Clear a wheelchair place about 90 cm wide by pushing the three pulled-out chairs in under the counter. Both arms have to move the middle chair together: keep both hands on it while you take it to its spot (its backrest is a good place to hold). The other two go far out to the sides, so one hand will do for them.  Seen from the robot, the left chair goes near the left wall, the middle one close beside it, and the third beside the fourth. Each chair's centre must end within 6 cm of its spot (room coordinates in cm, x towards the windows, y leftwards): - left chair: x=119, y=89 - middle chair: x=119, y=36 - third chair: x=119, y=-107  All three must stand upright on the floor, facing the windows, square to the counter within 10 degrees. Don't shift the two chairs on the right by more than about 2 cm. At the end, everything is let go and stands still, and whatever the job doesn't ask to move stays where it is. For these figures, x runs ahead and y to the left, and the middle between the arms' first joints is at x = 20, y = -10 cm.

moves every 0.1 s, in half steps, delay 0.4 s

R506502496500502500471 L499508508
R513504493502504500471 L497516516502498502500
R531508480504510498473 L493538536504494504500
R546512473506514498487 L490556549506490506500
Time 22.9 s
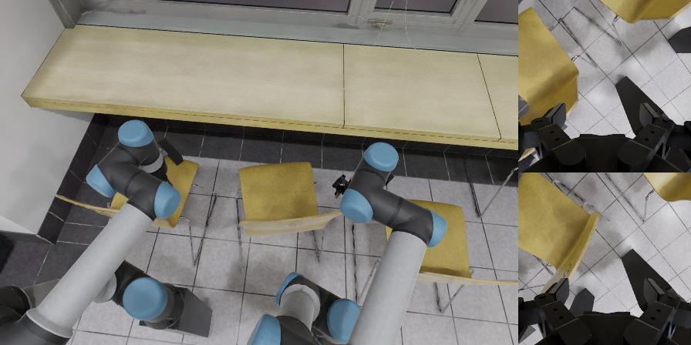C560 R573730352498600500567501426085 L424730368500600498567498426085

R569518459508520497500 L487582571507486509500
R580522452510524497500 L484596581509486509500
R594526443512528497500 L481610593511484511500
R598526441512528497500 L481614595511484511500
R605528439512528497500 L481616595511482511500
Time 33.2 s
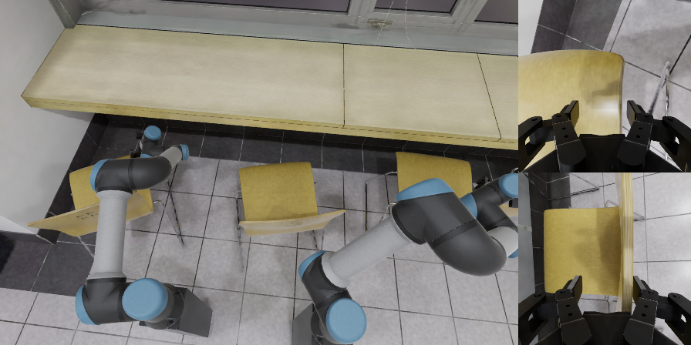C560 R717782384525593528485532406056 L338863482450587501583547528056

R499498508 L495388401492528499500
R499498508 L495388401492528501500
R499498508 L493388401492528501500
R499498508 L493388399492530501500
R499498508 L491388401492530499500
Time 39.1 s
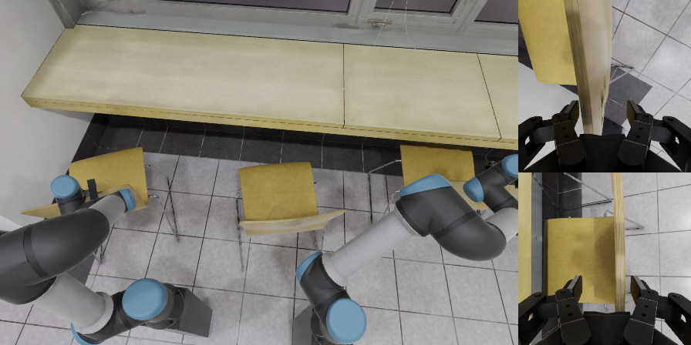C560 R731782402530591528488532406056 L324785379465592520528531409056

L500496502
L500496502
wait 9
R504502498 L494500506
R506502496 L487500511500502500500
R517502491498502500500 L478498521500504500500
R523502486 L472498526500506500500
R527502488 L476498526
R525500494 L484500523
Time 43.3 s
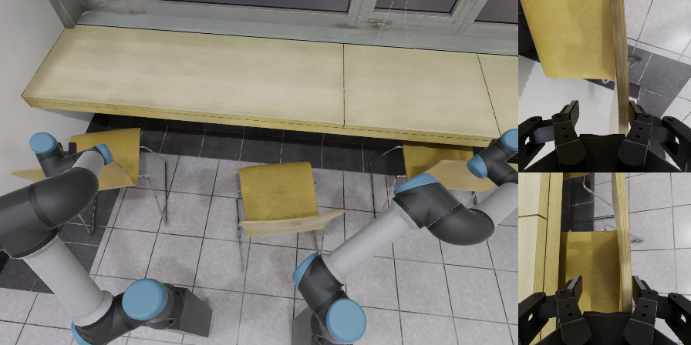C560 R747781429538589526491531405056 L292781425464590525510531405056

R506502532500500498500 L473502546500506500500
R502500526 L477502538
R502500522 L482502531502504500500
R501500516 L488504521
R499500512 L491504517
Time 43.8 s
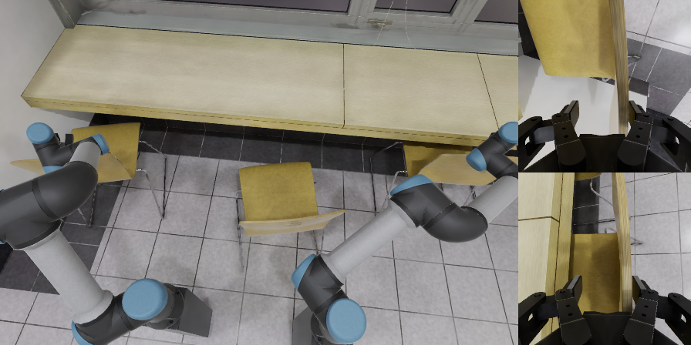C560 R750782437539588526492531405056 L286781436463589527505531405056

R497500508 L493504512
R496500506 L496504506
R496500506 L498504502
R496500506 L498504502
R498498504 L498506502
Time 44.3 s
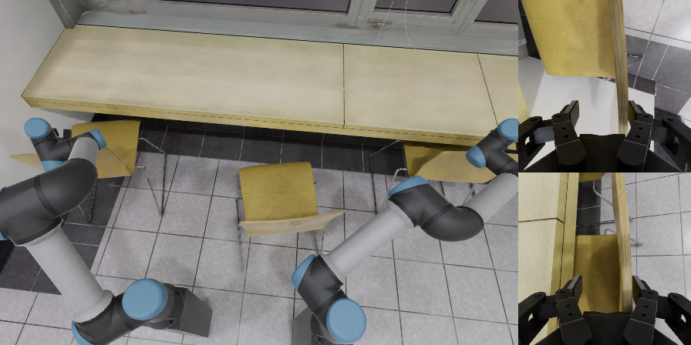C560 R751781440540588526492531405056 L283781441464589528504531405056

R498498502 L498504502
L498504500
L498506500
R498498502 L500504500
L500504500
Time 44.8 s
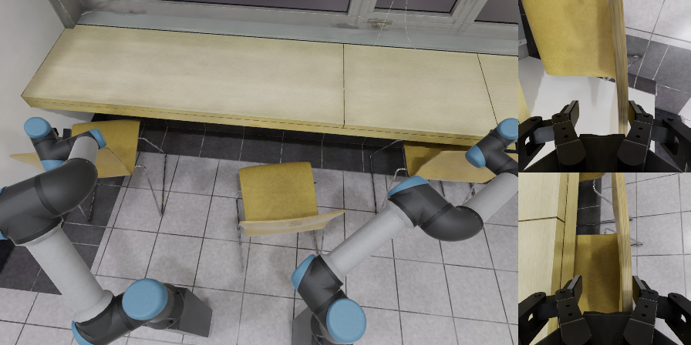C560 R751782440540588526492531405056 L283781441464589528504531405056

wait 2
L498504504500502502500
L494504506
L487502513
L485502519500502500500
L476502530500504500500
R498498502 L471502536500506500500
L469502542500506502500
L469502544
R498498502 L469502546500506502500
R498498502 L471502546500506500500
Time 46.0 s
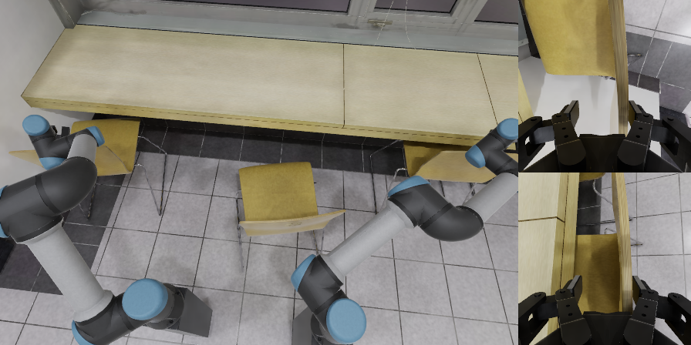C560 R751782440540588526492531405056 L278781446464589529501531405056

L473502546500508502500
L472502548500506502500
L474502550500506502500
R498498502 L476504550500506502500
L478504551500506502500
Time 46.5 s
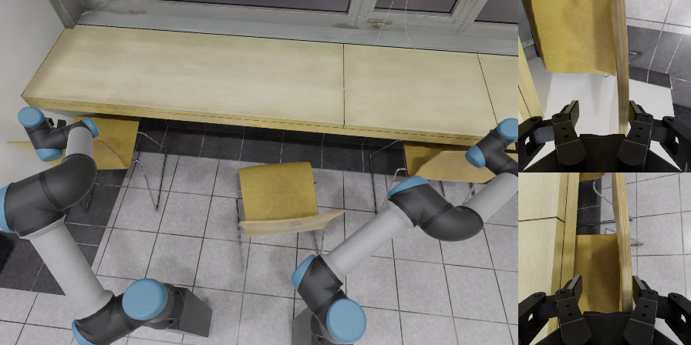C560 R751782440540588526492531405056 L272780457464588530496531405056

L480504551500506502500
L484502553
L486504555500506500500
L490504557
L492504558500506502500
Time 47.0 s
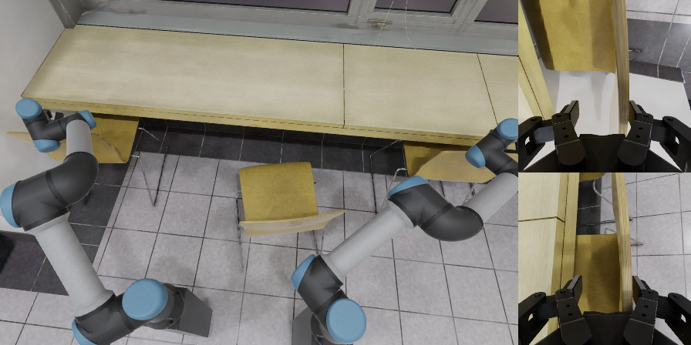C560 R751782440540588526492531405056 L266780468463587532492531405056

R498498502 L496504556
L496504554500506502500
L499506546
L501506538
L504506526
